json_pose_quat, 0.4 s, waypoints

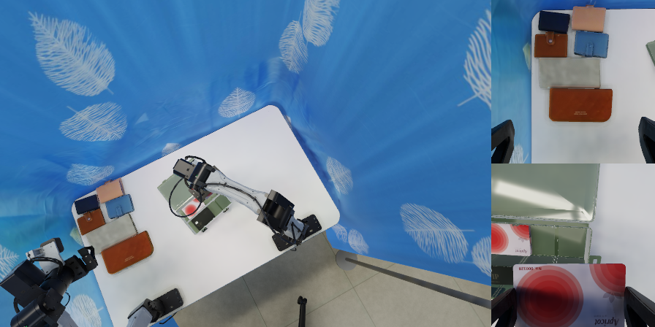R 314 -83 133, 4 3 -100, 32 -95 -1, 84. L 268 356 321, 48 0 -88, 1 -100 0, 98. Camera 106 -144 1192, 20 -9 -97, -46 -89 -1
{"right": {"position": [0.314, -0.083, 0.133], "rotation": [0.010, -0.987, -0.159, -0.021], "gripper": 0.084}, "left": {"position": [0.268, 0.356, 0.321], "rotation": [0.001, 0.969, 0.005, 0.245], "gripper": 0.098}}

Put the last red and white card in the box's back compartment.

{"right": {"position": [0.292, 0.021, 0.091], "rotation": [-0.009, -0.991, -0.122, 0.044], "gripper": 0.081}, "left": {"rotation": [0.000, 0.969, 0.005, 0.246]}}
